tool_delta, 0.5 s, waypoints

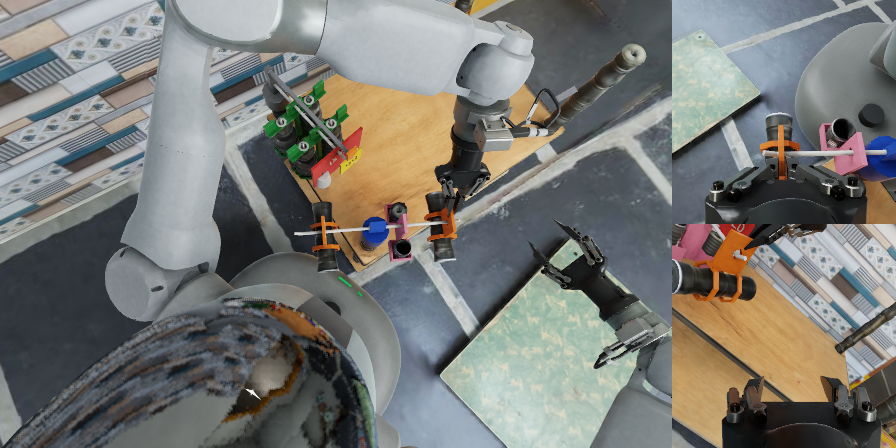R 426 742 143, -42 39 82, 52 -64 57, 64. L 225 700 174, 4 87 -49, -100 0 -8, 6. Camera 1257, 0 98 21, 100 0 0

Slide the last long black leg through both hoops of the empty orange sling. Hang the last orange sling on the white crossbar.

R500500500500500500501 L500524503500500500494
